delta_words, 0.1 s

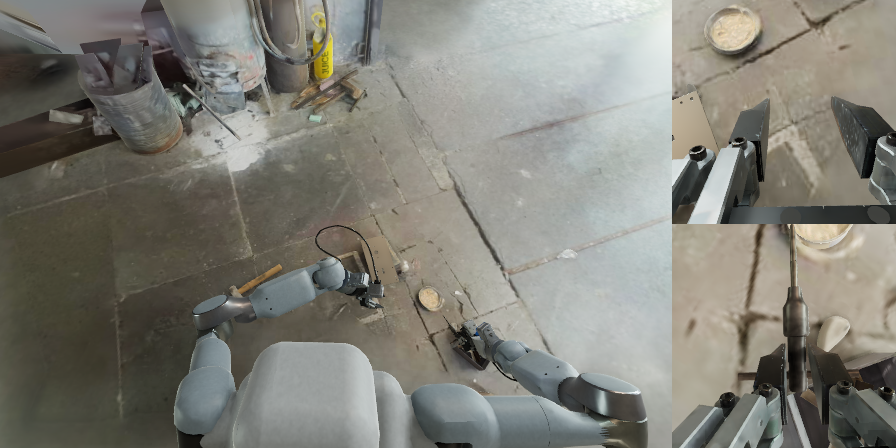R 447 1346 197, -23 91 35, 85 1 52, 16. L 160 1239 296, 64 76 -11, -16 -1 -99, 40. Camera 1462, -1 90 44, 100 1 0

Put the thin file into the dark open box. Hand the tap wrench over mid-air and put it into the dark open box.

R right 24 down 3 near 14 cw 5 tipright 1 close 16 L left 1 down 1 away 1 tipaway 0 open 1
